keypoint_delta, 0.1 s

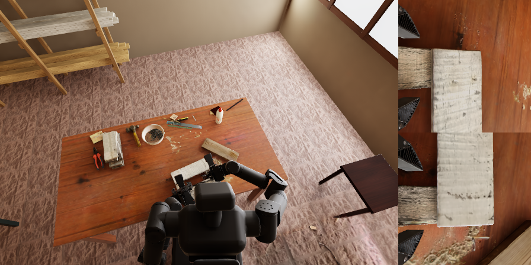R 73 1357 488, -15 94 30, 90 1 44, 88. L -131 1358 397, -24 83 51, 90 0 43, 88. Camera 1391, 0 86 52, 100 1 0

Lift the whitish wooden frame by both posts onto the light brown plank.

R500505503497500498505499502 L499506503498499498506500502
